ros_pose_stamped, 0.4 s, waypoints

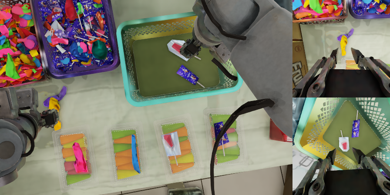R 679 -162 78, 9 9 -99, -67 74 0, 54. L 566 247 75, 21 3 -98, -1 -100 -3, 40. Camera 506 -12 783, 7 -1 -100, -19 -98 0
right_pose: {position: {x: 0.6786, y: -0.1619, z: 0.0777}, orientation: {x: -0.361, y: 0.930, z: 0.024, w: 0.059}}
right_gripper: {position: 0.0538}
left_pose: {position: {x: 0.5657, y: 0.2475, z: 0.0754}, orientation: {x: -0.994, y: 0.009, z: -0.103, w: 0.016}}
left_gripper: {position: 0.0403}

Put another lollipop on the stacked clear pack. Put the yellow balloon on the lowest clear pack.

right_pose: {position: {x: 0.6820, y: -0.1563, z: 0.0173}, orientation: {x: -0.361, y: 0.931, z: 0.024, w: 0.055}}
right_gripper: {position: 0.0632}
left_pose: {position: {x: 0.5735, y: 0.2504, z: 0.0169}, orientation: {x: -0.994, y: 0.020, z: -0.103, w: 0.016}}
left_gripper: {position: 0.0477}
